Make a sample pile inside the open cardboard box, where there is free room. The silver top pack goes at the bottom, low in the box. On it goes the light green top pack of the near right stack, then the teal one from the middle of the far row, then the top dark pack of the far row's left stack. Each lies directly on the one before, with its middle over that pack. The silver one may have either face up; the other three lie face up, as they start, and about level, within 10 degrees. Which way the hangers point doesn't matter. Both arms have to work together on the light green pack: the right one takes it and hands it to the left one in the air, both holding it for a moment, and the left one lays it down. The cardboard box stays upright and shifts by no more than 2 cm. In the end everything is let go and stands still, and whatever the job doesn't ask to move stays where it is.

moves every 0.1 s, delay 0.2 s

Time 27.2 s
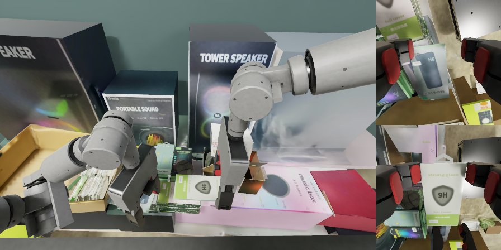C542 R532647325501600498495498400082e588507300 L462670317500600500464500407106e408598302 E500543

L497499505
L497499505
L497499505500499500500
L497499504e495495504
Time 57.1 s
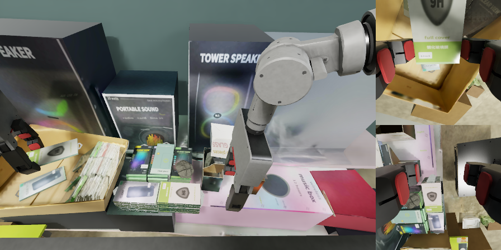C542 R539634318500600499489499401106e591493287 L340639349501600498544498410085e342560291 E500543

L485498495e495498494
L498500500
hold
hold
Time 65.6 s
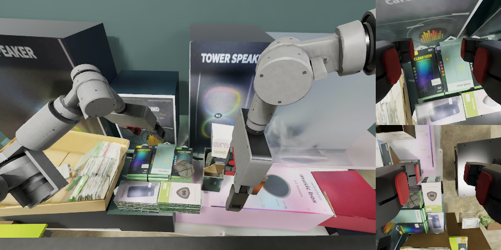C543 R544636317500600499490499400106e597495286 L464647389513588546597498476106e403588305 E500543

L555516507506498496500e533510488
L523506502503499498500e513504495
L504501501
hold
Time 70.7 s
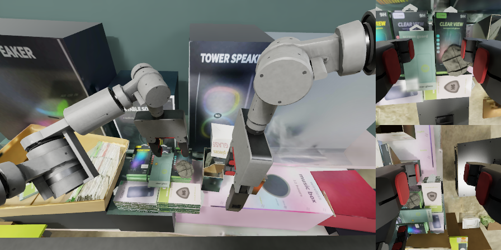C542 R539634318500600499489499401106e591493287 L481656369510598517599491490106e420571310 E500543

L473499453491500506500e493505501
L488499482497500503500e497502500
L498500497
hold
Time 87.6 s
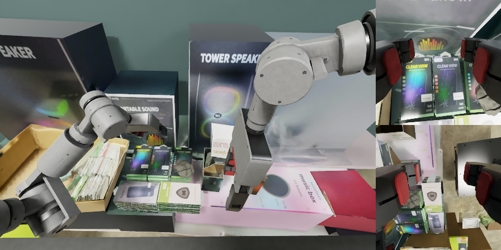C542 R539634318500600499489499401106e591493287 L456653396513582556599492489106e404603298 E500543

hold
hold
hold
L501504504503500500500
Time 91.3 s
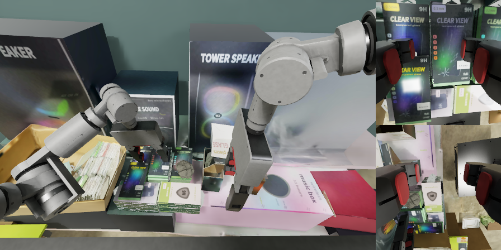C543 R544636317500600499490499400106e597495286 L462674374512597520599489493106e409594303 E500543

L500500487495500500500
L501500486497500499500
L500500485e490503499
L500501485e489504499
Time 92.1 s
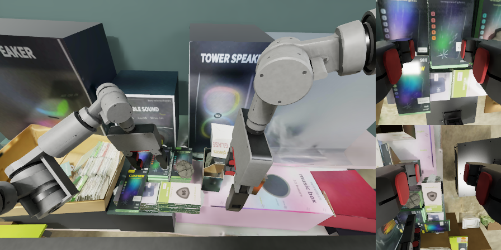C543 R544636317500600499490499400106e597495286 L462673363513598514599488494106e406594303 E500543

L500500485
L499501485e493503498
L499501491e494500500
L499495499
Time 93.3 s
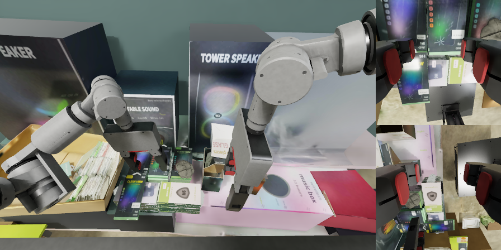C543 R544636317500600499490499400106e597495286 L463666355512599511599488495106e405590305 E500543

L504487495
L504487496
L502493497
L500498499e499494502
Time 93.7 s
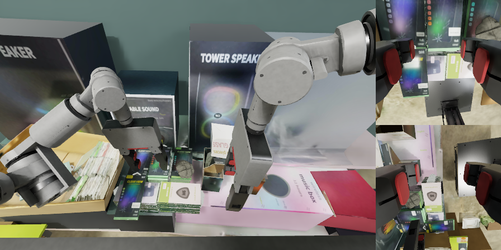C543 R544636317500600499490499400106e597495286 L464661354512599509599488495106e406586306 E500543

Le498495502
hold
hold
hold
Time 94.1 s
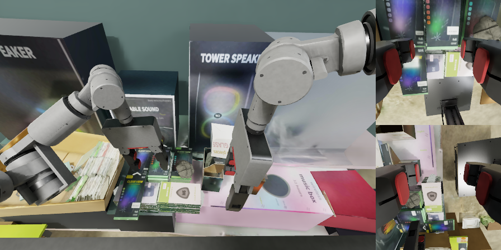C543 R544636317500600499490499400106e597495286 L465659353512599509599488495106e406585307 E500543

L502503491499500502500e505502499
L506512470499501505500e513511495
L511519446499502508500e521523489
L513520432500502508500e527530484
L514513433502501506500e528530481
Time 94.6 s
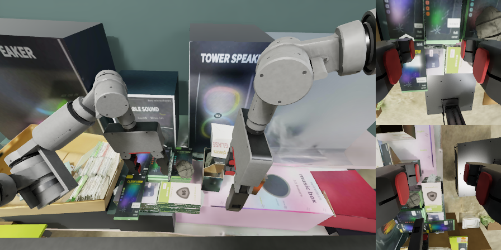C543 R544636317500600499490499400106e597495286 L466662345507599508600493495106e410588305 E500543

L512507444502500503500e525525482
L509503464e516516487
L503501485e506506495
L500500497
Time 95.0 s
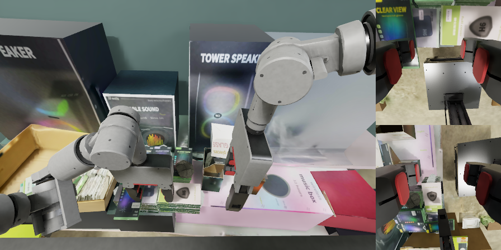C543 R544636317500600499490499400106e597495286 L473667320501600509600500493106e420598299 E500543

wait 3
B497504500
B495508500
B492512500
B490515500
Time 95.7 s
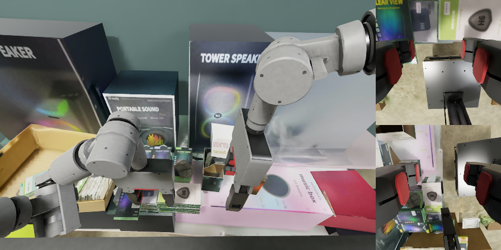C543 R544636317500600499490499400106e596495286 L473667318501600509600500493106e421599298 E500543

B489517500
B489517500
B489517500
B489517500
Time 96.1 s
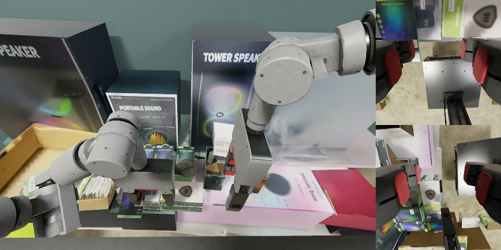C542 R541636319500600499490499401106e593495287 L470667321501600509600500493106e418599301 E500543

B489517500
B489517500
B489518500
B489518500
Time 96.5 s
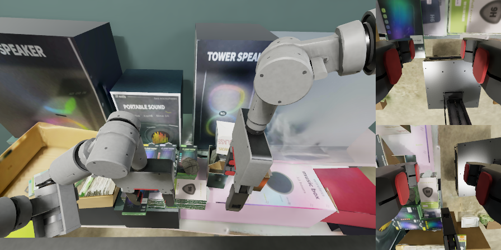C542 R541634315500600499489499401106e593494284 L470665318501600509600500492106e418598298 E500543

B489518500
B488517500
B488517500
B489517500
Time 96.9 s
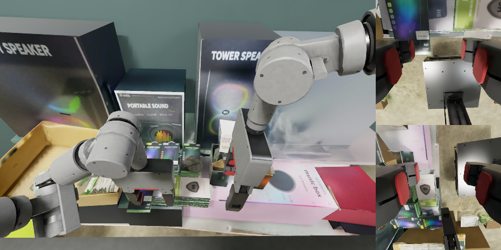C542 R538634322500600499490499401106e590493291 L467665324501600509600500493106e415597304 E500543

B489517500
B489517500
B492513500
B494509500
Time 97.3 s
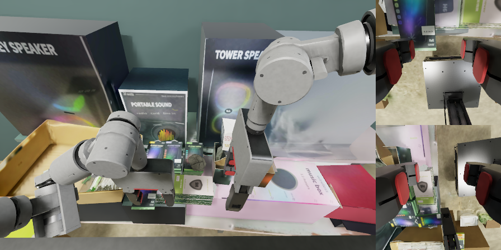C543 R541637317500600499491499400106e594496287 L470668318501600509600500494106e419600298 E500543

B497505500
hold
hold
hold
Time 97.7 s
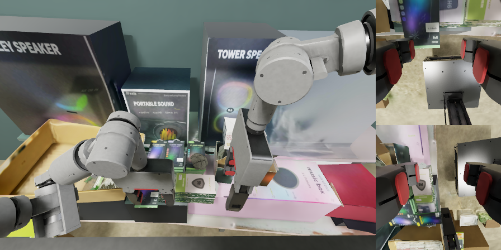C542 R541635322500600499490499401106e594494290 L470666323501600509600500493106e418598303 E500543

L494506501500500498500e489508498
L479516504500499494500e462522493
L464521506500499492500e442530486
L466516505500499493500e450524486
L483507502500499497500e476511492
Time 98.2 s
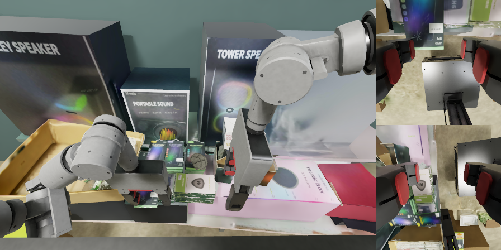C542 R542635322500600499490499401106e594494291 L465670324506599510600494493106e410603302 E500543

L497502500
hold
hold
hold
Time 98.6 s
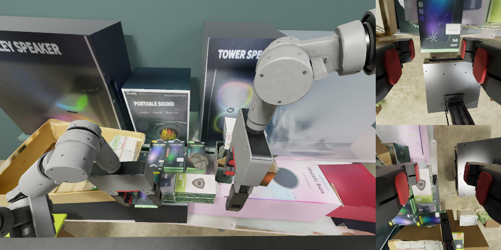C542 R541635322500600499490499401106e594494290 L458673325510599510599490495106e399608298 E500543

L502505500
L503511499501501500500
L502509499
L500508499
L500508500e504510491
L505505500e511509492
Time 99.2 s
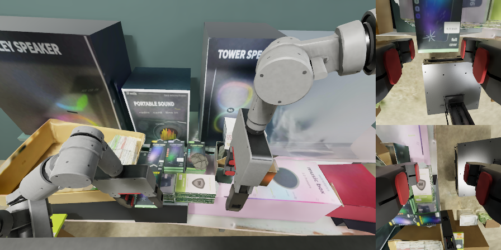C542 R541635322500600499490499401106e594494290 L459676325511599511599490494106e399610297 E500543

L510501499
L511500500500497500500
L509500501500495500500
L508500501500494502500
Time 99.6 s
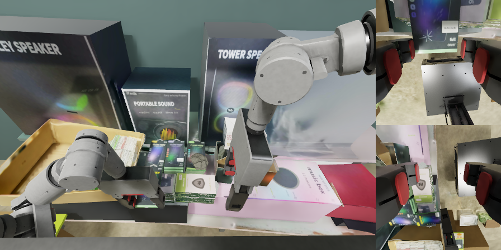C542 R541635322500600499490499401106e594494290 L461678325510599511599490495106e402612295 E500543

L507501500500493504500
L507502500500493504500
L505502501500494504500
L504501501500496504500
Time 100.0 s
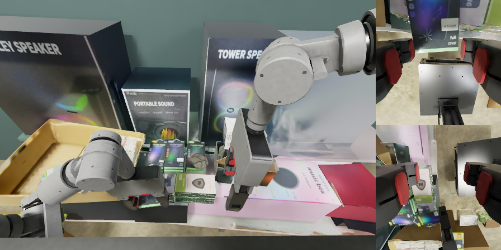C542 R541635322500600499490499401106e594494290 L465678325506599511600494504106e409611296 E500543

L503500501499498503500
L501501500
L500502500
L500502500500500500495
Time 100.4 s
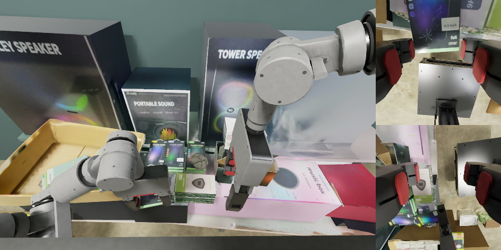C542 R542635322500600499490499401106e594494290 L466679325500599511600499509106e414609296 E500543

L501501500500500500495
L500500500500500500495
L500501500500500500495
L500501500500500500495
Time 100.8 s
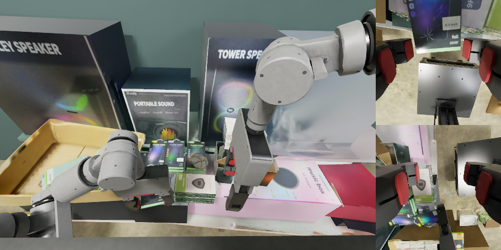C542 R541635322500600499490499401106e594494290 L466679325500599510600499509097e415609296 E500543

L500501500500500500495
L500501500500500500495
L500501500500500500495
L500501500500500500495
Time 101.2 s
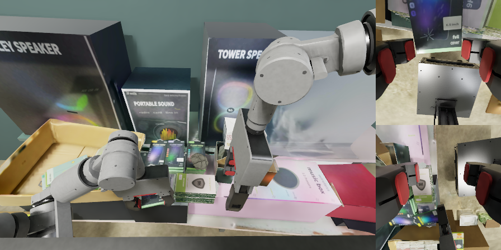C542 R541635322500600499490499401106e594494290 L466679325501599510600498509088e415609296 E500543

L500500500500500500495
L500500500500500500508
hold
hold
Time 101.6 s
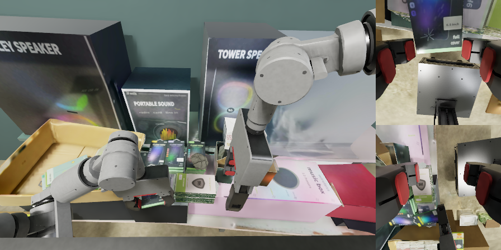C542 R541635322500600499490499401106e594494290 L467680325501599510600498509088e415609296 E500543

hold
L500495500
L501489500
L501487501
L503486502
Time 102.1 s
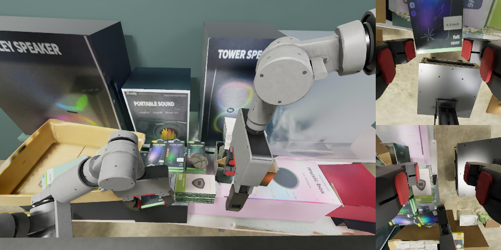C542 R541635322500600499490499401106e594494290 L466679325500599510600499509087e415609297 E500543

L503485502e501487510
L503485501e500485512
L502490501
L501497500
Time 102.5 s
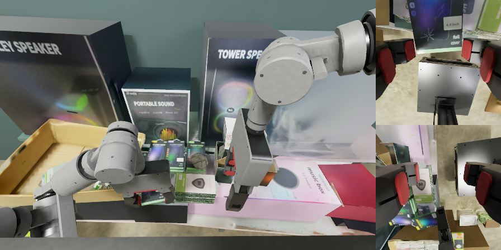C542 R541635322500600499490499401106e594494290 L468673326501599510600498509087e417605299 E500543

hold
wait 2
L501495502e500496503
L503483506501502500500e501484511
L506468511501504500500e503468519
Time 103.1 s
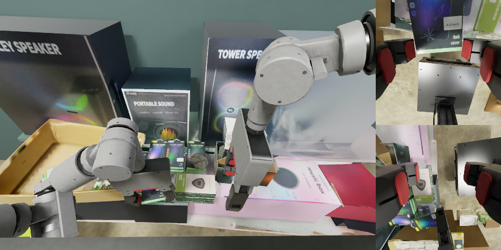C542 R541635322500600499490499401106e594494290 L468671326500599510600499509087e417602301 E500543

L508455512500505500500e504455524
L510446509500506500500e505446524
L510443503500507500500e505443520
L509447499500506500500e504446515
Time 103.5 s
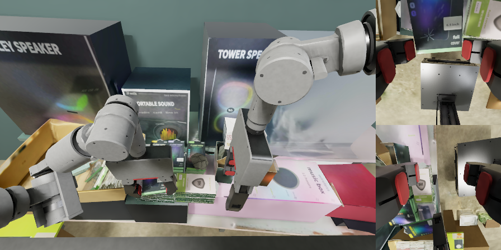C542 R541635322500600499490499401106e594494290 L470657330501599511600499503087e418589308 E500543

L507457496500505500500e503456509
L504473496500503500500e502473504
L501489497e501489501
L500497499
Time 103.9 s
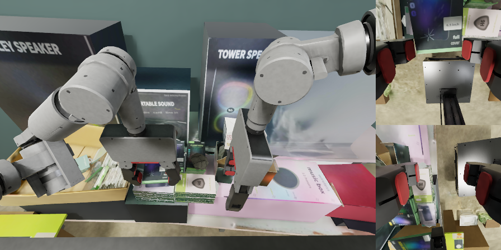C542 R541635322500600499490499401106e594494290 L473637330501599511600499496087e419570314 E500543

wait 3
L499501501e499500500
L497501503499501500500e497500501
L494501505499502501500e495500501
L491502508499503501500e493500501
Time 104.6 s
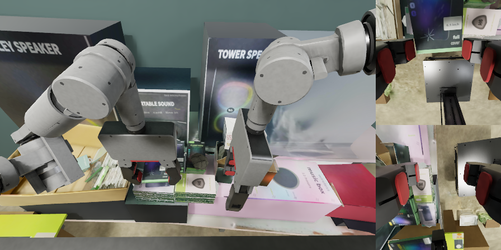C542 R541635322500600499490499401106e594494290 L473636330502599510600499495087e419567315 E500543

L488503511499503501500e490501502
L485503513499504501500e487501502
L482504515499505501500e485501503
L478504518498505501500e483501503
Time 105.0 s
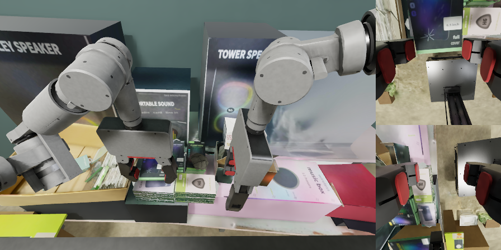C542 R541635322500600499490499401106e594494290 L469637333501600508599500490087e416568315 E500543

L475504519498506501500e482500502
L473504520498506501500e480500502
L470505521498507501500e479499502
L467505522498508501500e477499501
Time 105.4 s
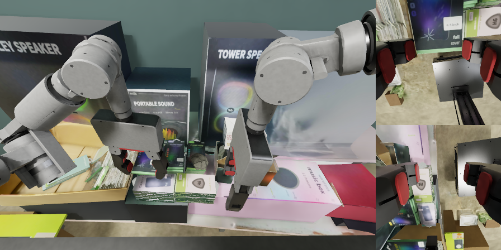C542 R541635322500600499490499401106e594494290 L460639340500600506598501481087e409568316 E500543

L464504522498508501500e476499501
L461504522498508501500e475499500
L459504522498508500500e473499499
L457503521498508500500e472498498
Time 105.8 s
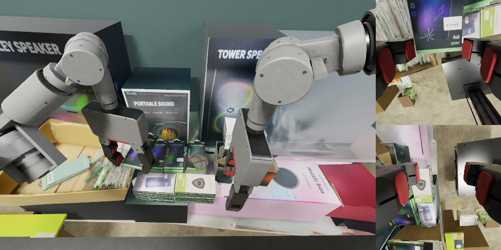C542 R541635322500600499490499401106e594494290 L446641348499600502595502469087e399568316 E500543

L454502520499509499500e471498497
L453502519499509499500e471498496
L451502518499509499500e472496495
L450502515499510499500e472496494
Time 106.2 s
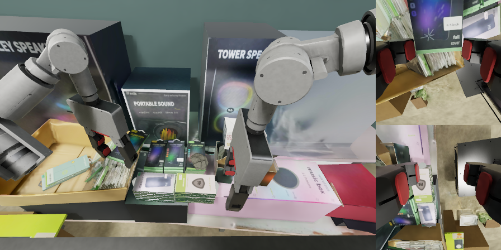C542 R541635322500600499490499401106e594494290 L427642357500600500590500457087e388567315 E500543

L448500514499509499500e472496493
L448500512500509499500e473495492
L448499511501509499500e473496491
L448499508500510498500e474495490
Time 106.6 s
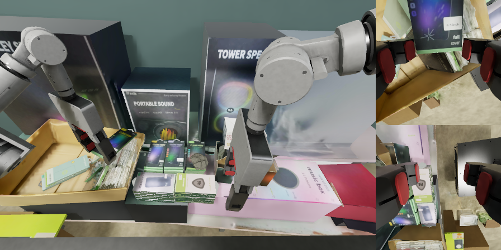C542 R541635322500600499490499401106e594494290 L406643362501600498583498444087e376565312 E500543

L449498505500509498500e475495490
L450497504501509499500e476495489
L452497502502509499500e477496488
L453497500502508499500e477496487
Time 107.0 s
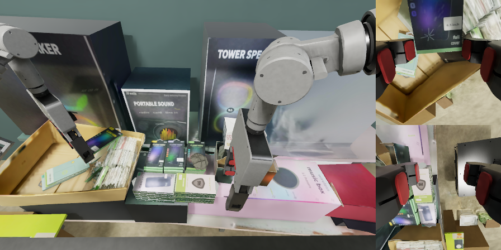C542 R541635322500600499490499401106e594494290 L385642365504600498574496433087e365563308 E500543

L455497499502507499500e479495488
L458497498502508499500e482495488
L460496497502507499500e483495489
L464496495502506499500e485495489
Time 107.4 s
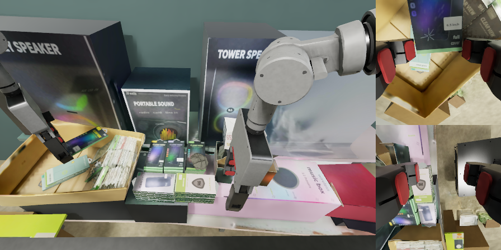C542 R541635322500600499490499401106e594494290 L366641364505600501565497424087e357562303 E500543

L467497495502506499500e487495490
L471497495501506499500e489495491
L475497496501505500500e491495492
L480497496502504500500e491498493
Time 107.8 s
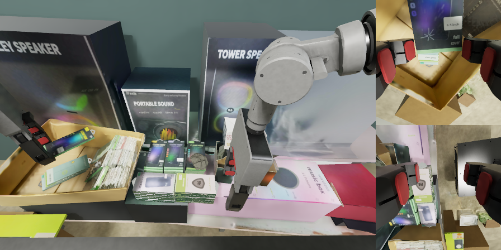C542 R541635322500600499490499401106e594494290 L352640362507600502557498418087e350560298 E500543

L484498496502503500500e492500493
L488499497e495498496
L493499499e498497499
L497499500e500498500
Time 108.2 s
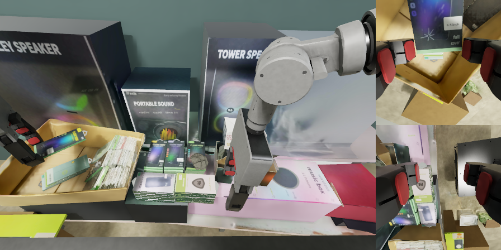C542 R541635322500600499490499401106e594494290 L344639361507600504553500415087e347559295 E500543

hold
hold
hold
hold
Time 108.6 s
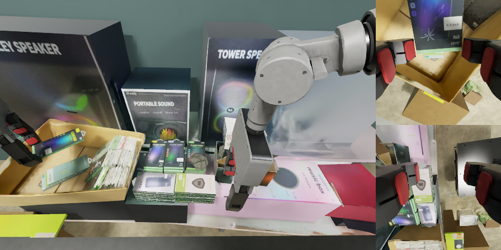C542 R541635322500600499490499401106e594494290 L343639360507600504553500415087e347559295 E500543

L500509502500501499500e500501500
L498531506499503499500e499506499
L492557510499505498500e499512499
L484575509500505499500e498517497
L476578504500504501500e497518496
L474567498500503501495e498515497
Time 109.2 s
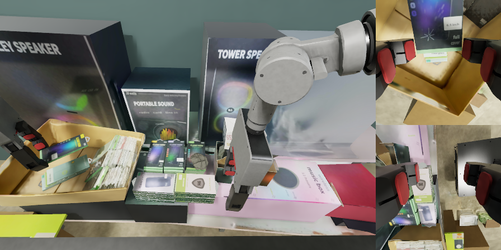C542 R541635322500600499490499401106e594494290 L340655364509599504548499412064e347561295 E500543

L480542497501502501495e498510497
L491517498500500501495e498505497
L498504499500500500495
L500500501500500500495
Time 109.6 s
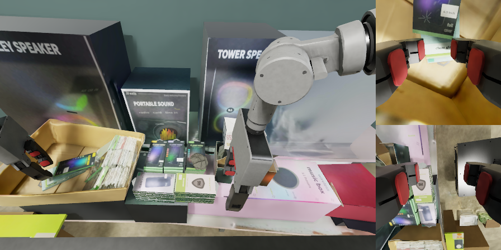C542 R541635322500600499490499401106e594494291 L331678362508600503545499411043e346567294 E500543

L500500500500500500495
L500500500500500500495
L500500500500500500495
L501500500500500500496
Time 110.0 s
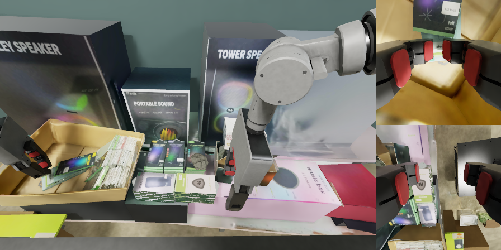C542 R541635322500600499490499401106e594494290 L331678363508600503545500411012e346567294 E500543

hold
hold
L500500500500500500508
hold
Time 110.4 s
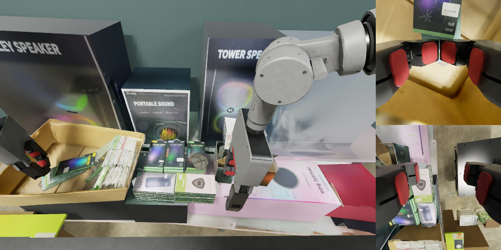C542 R541635322500600499490499401106e594494290 L331678363508600504544500410002e346567294 E500543

hold
L500494500500500500529
L500488500500500500529
L500489500500500500510
L503490500500502501540
L506489500500503501540
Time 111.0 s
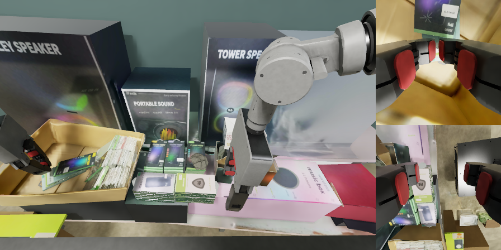C542 R541635322500600499490499401106e594494290 L331676363508600504545500410031e346566294 E500543

L506491500499503501540
L508495500499503501535
L510497501500503501519
L510499501500503500500
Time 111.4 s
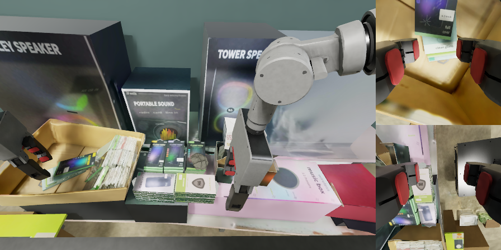C542 R541635322500600499490499401106e594494290 L333672363506600503541500409097e345565294 E500543

L509500500500503500500
L508500500500503500500e502507501
L507500500e503507501
L505500500500502501500
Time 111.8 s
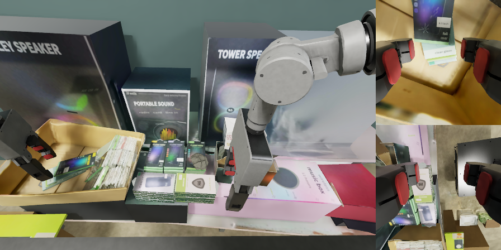C542 R541635322500600499490499401106e594494290 L337671364506600503537500407106e345566293 E500543

L505500500
L505500499499502500500
L505500499
L505499501500502501500
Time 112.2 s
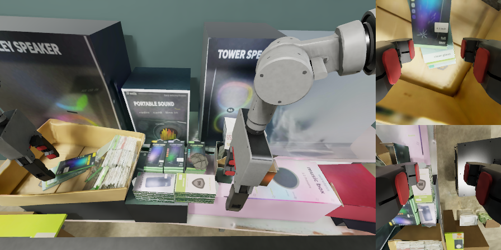C542 R541635322500600499490499401106e594494290 L340671364506600502535500406106e346568293 E500543

L504500500
L503501499
L504501499
L503500500500501500500
